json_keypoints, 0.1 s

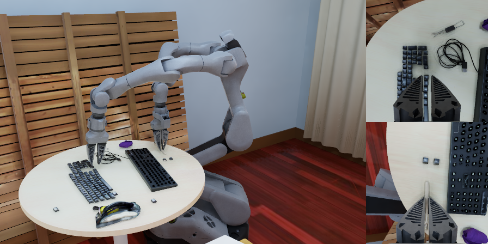R 203 162 16, 0 0 -100, 92 40 0, 9. L 511 390 47, 15 -5 -99, -85 -51 -11, 27. Base. Camera 102 1923 809, -1 -94 -34, -100 1 0
{"right": {"points": [202.3, 161.7, 136.2, 189.3, 155.6, 16.2, 216.1, 167.4, 16.2]}, "left": {"points": [492.9, 395.8, 165.7, 491.3, 377.9, 44.8, 531.2, 401.6, 49.8]}, "base": [0.0, 0.0, 0.000]}

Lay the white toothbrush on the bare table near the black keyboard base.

{"right": {"points": [202.4, 161.5, 136.4, 182.4, 152.3, 16.3, 223.3, 170.3, 16.5]}, "left": {"points": [495.0, 395.9, 164.5, 492.8, 377.7, 43.5, 533.7, 402.1, 48.6]}}
